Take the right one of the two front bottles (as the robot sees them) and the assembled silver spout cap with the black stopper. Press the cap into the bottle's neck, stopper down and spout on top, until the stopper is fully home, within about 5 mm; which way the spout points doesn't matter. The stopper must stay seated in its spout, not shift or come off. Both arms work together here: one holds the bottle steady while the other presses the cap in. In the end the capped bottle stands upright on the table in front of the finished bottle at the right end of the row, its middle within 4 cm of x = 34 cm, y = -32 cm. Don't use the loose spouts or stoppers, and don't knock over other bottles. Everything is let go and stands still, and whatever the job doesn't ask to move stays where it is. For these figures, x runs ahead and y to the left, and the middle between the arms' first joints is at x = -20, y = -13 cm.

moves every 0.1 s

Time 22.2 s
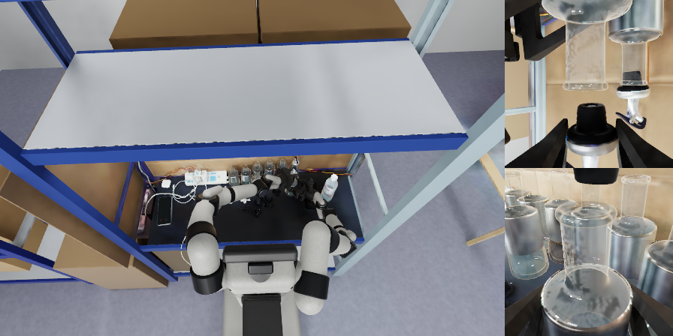C557 R542811428421508561562500579056e579757329 L546790429565543562431501572033e453724354

L499502496
L500501496
L499503498
L498505500
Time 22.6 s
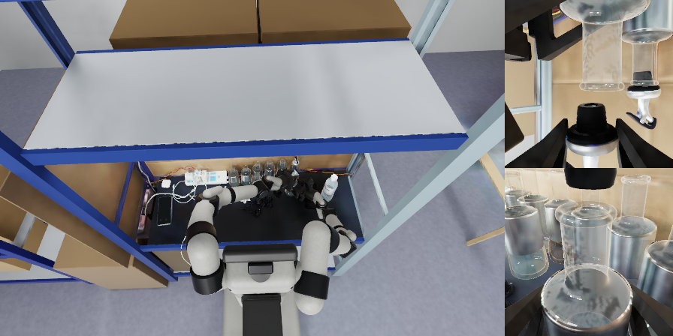C557 R542811428421508561562500579056e579757329 L547790427567542561432501573033e453724354

L498505501
L498505501
L498506500
L498505500
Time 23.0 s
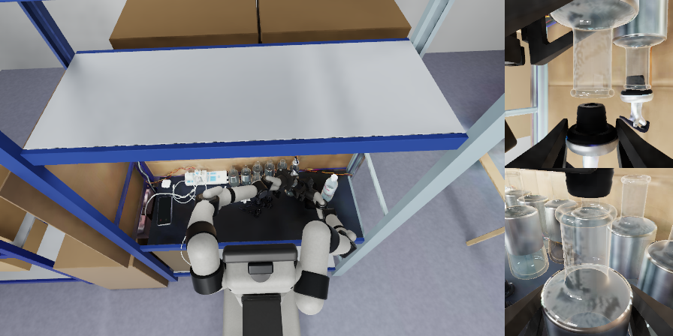C557 R542811428421508561562500579056e579757329 L546791428566543562431501572033e453725354

L499504500
L500502499
L500502499
L500502499
L500502499
hold
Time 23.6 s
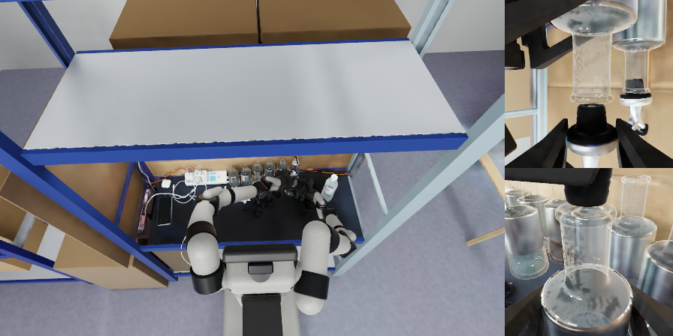C557 R542811428421508561562500579056e579757329 L546792427566543562431501572033e453725354

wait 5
L500502500
L500504500
L500504500
L500503500
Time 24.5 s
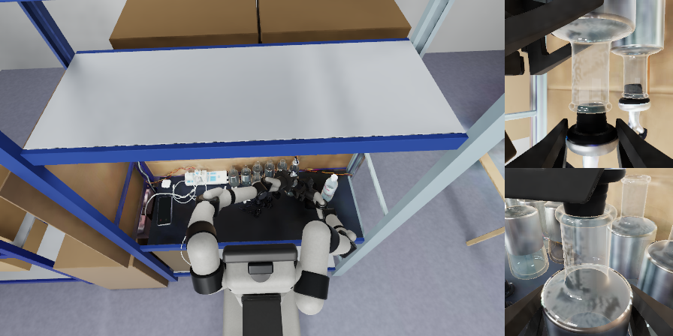C557 R542811428421508561562500579056e579757329 L545793427565543562431501572033e453726354

L501503500
L501503500
L501503499
L501504500
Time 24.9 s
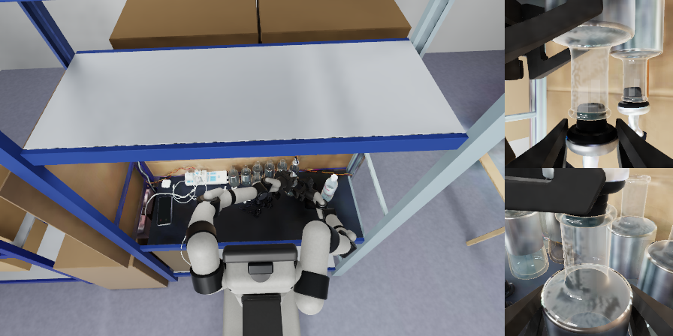C557 R542811428421508561562500579056e579757329 L545794428565543563430501572033e454727354

L501504500
L501505499e505498501
L501504500e506498501
L501504499
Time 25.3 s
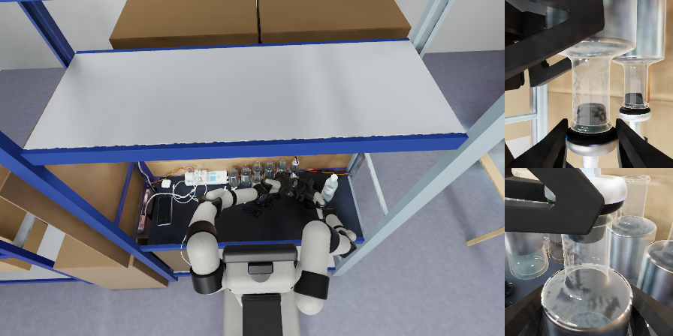C557 R542811428421508561562500579056e579757329 L546796427566542563431501572033e455727354

L501504500
L500505500
L499505500
L498505499
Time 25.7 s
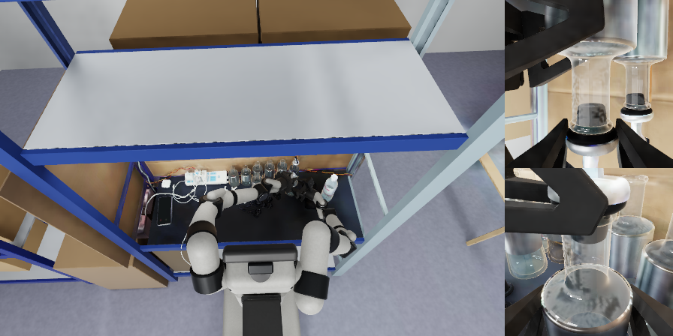C557 R542811428422508562562500579056e579757329 L546796428566541563431501572033e456727354

L498504499
L498504499
L498504499
L498504499
L498503499
L498503499
L499503499
L500502499
L499503499
L499503499
L499503499
R500500500500501500523 L499502499500500501526
R500500500500501500523 L499502499500500501526
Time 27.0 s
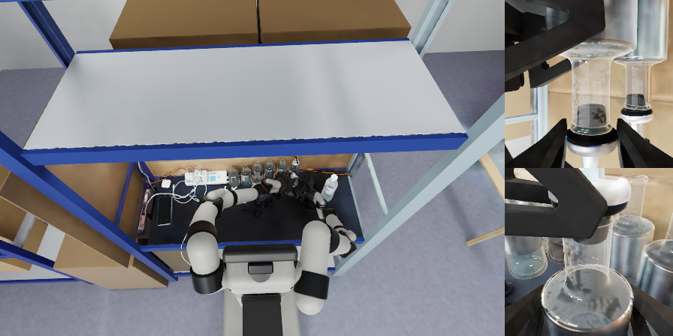C557 R542811428422508562562500578066e579757329 L546797427566543562431501573044e456727354

R500499501500501500521 L500502499500501501523
L502493504
L501493504
L502493503
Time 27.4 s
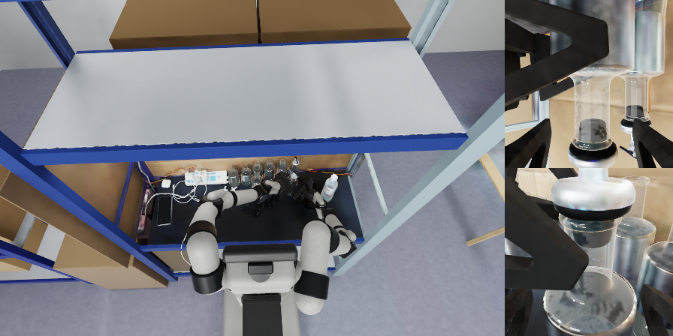C557 R542810428422508562562500578077e579757328 L545799427565544562431500572057e456728354

L502494503
R505495496 L496491497
R510491492 L491488491
R521486486 L482482486
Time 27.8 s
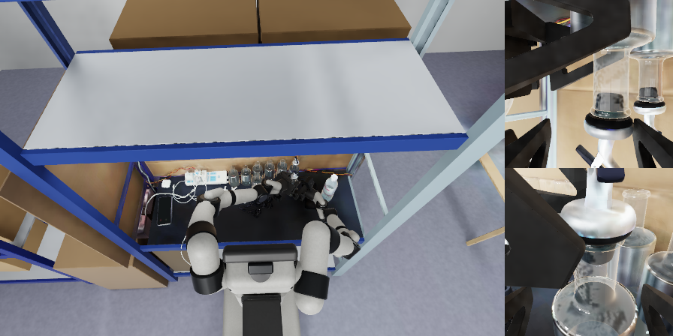C557 R543807426422506562562500579077e583754326 L546794423567542560433501574057e452724354

R528483481 L471480485
R529482480 L470477485
R529483481 L472477486
R521487485 L478483490
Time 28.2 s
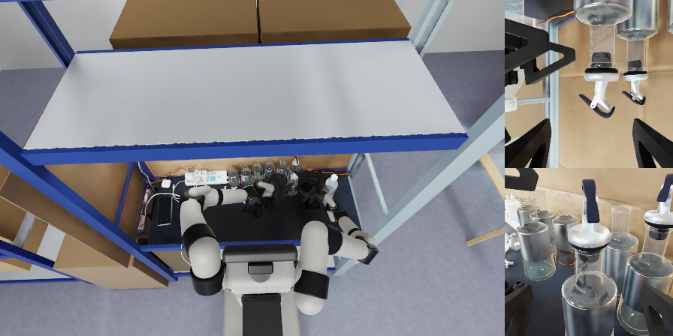C557 R552799420422508562562501578077e593747320 L537785415567543561433501574057e440715352

R515491488 L483489493
R508495494 L490495498
R504498497 L495500499
L497502500
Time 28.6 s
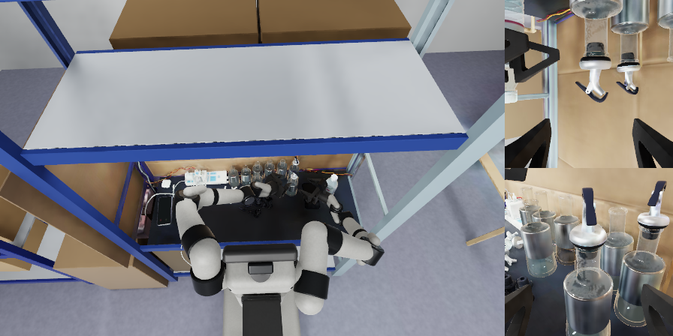C557 R555798418422508562562500578077e596744318 L534782414567543561432500574057e437712351

L498502500
L498502500
L498502500
L498501500
hold
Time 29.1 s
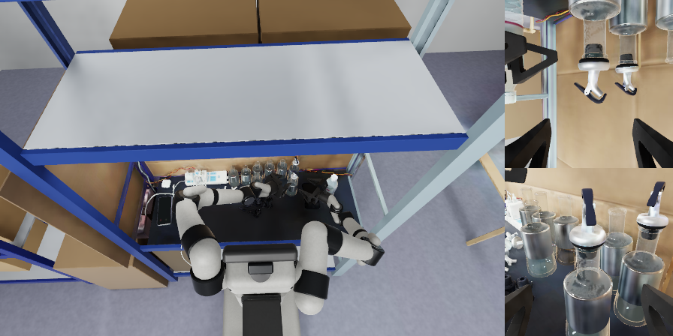C557 R555797418422508562562500578077e596743318 L534783414566543562432500573057e437712351

hold
hold
hold
hold
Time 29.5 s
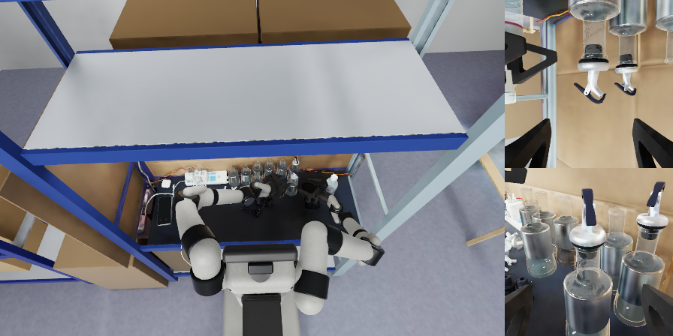C557 R555797418422508562562500578077e596743318 L534783414566543562432500573057e437712351

hold
hold
hold
hold
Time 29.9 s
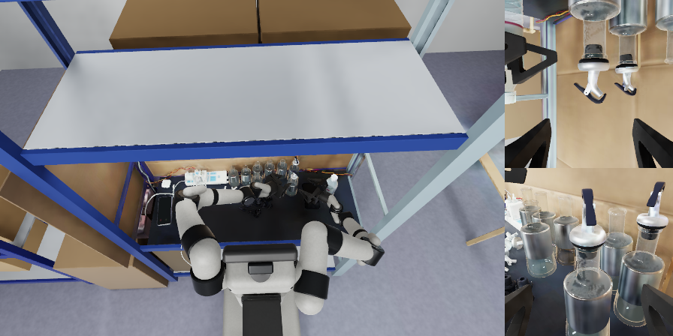C557 R555797418422508562562500578077e596743318 L534783414566543562432500573057e437712351

hold
hold
hold
hold
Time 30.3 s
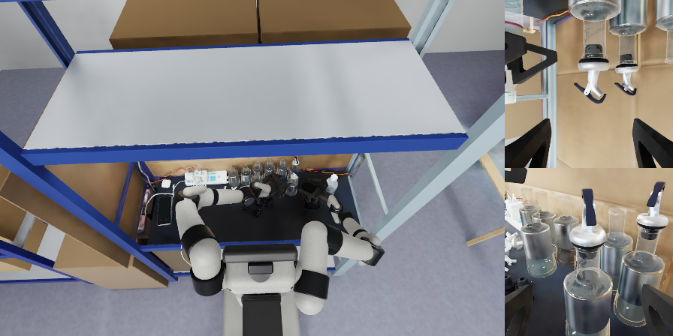C557 R555797418422508562562500578077e596743318 L534783414566543562432500573057e437712351

done
